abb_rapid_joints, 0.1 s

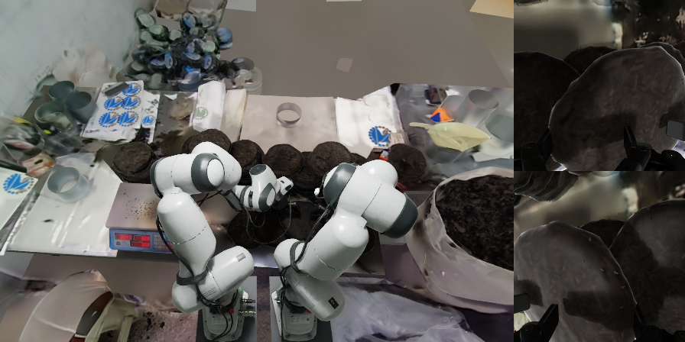R joints -54 15 20 -150 31 143 -48, 323 -268 165, 0 47 -88, -25 -85 -46, 80. L joints 32 35 -52 -148 4 168 -10, 348 -141 161, -17 -42 -89, -13 -89 44, 77. Camera -189 16 1408, 53 -1 -85, -1 -100 0
T_ROB_R: MoveAbsJ [-54.4,15.4,20.1,-149.8,30.7,143.0,-48.3], vmax, fine, tool0;
T_ROB_R: g_MoveTo 79.7;
T_ROB_L: MoveAbsJ [31.8,35.4,-52.2,-148.5,4.5,167.8,-10.3], vmax, fine, tool0;
T_ROB_L: g_MoveTo 76.7;

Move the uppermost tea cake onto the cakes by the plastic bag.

T_ROB_R: MoveAbsJ [-53.5,22.3,20.5,-147.3,29.4,142.8,-49.1], vmax, fine, tool0;
T_ROB_R: g_MoveTo 79.1;
T_ROB_L: MoveAbsJ [26.4,42.4,-49.7,-144.7,4.0,170.5,-10.7], vmax, fine, tool0;
T_ROB_L: g_MoveTo 76.5;
